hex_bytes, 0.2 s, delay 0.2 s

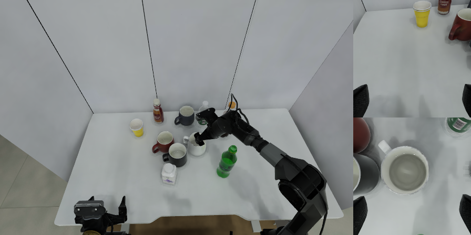R 121 679 441, -21 92 32, 86 2 50, 100. L -247 656 168, -5 53 85, 100 6 2, 100. Camera 844, -2 78 63, 100 2 0

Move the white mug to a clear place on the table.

80F7E984B7F77EF7E2000800800800800800800000
